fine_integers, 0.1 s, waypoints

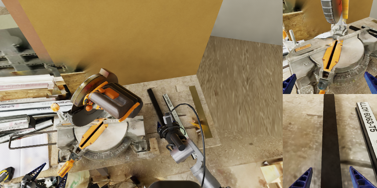R 556 -64 19, 80 28 -53, 33 -94 0, 57. L 243 416 269, 90 -37 -25, -38 -92 0, 103. Camera 67 56 1196, 50 0 -87, -1 -100 -1
55624,-6429,1916,-25765,-4368,-14251,5728,24261,41613,26859,22707,-4506,17558,10340

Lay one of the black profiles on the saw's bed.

55782,-6362,1381,-25774,-4388,-14250,1656,24261,41613,26859,22707,-4506,17558,10340
